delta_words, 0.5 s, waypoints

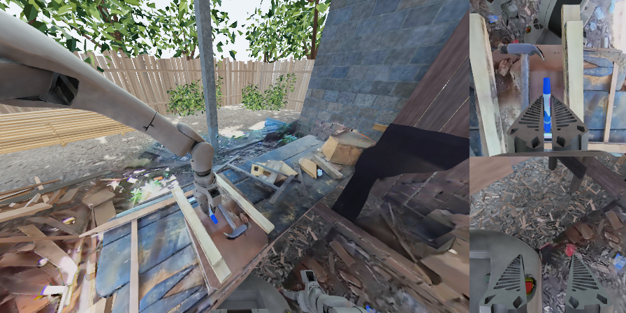R 321 926 184, 0 94 34, 100 0 1, 119. L -109 548 370, 1 100 -1, -81 0 -58, 17. Base. Camera 748, 0 54 84, 100 -1 0

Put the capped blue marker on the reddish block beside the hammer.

R right 0 tipaway 0 L left 1 down 18 away 1 tipaway 0 close 6
